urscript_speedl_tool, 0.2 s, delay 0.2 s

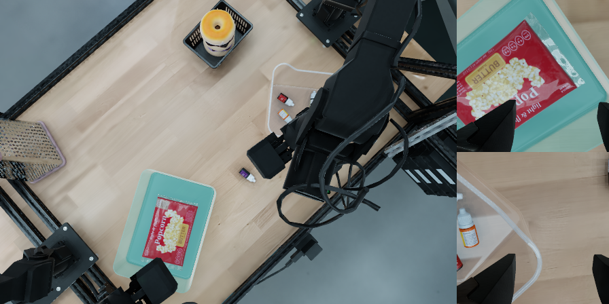R 116 535 70, -11 99 1, -80 -8 -59, 39. L -166 526 -216, 9 100 -2, -80 6 -60, 41. Camera 699, 1 100 8, 100 -1 0

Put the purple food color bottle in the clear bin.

speedl(in_tool([0.081, 0.123, 0.198, -0.12, -0.29, 0.08]), a=5) # right
rq_move(126) # right
speedl(in_tool([0.000, 0.000, 0.000, 0.00, 0.00, 0.00]), a=5) # left
rq_move(122) # left
